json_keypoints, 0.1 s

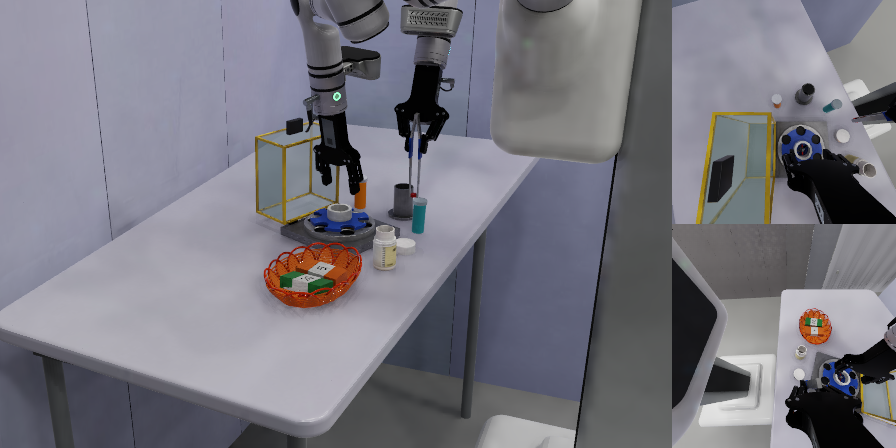R 216 -44 176, -1 45 -89, 100 0 -1, 20. L 343 -18 102, -7 -16 -98, -93 38 0, 60. Camera -151 1232 592, 34 -85 -39, -93 -37 1
{"right": {"points": [217.4, -98.8, 282.7, 196.5, -44.3, 176.0, 236.4, -44.2, 175.7]}, "left": {"points": [350.4, 1.6, 219.9, 305.5, -3.1, 101.8, 379.6, -33.2, 101.9]}}

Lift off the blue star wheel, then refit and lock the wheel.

{"right": {"points": [217.4, -98.8, 282.7, 199.7, -44.3, 175.9, 233.2, -44.2, 175.7]}, "left": {"points": [350.4, 1.2, 210.4, 305.4, -3.4, 92.2, 379.9, -33.7, 92.4]}}
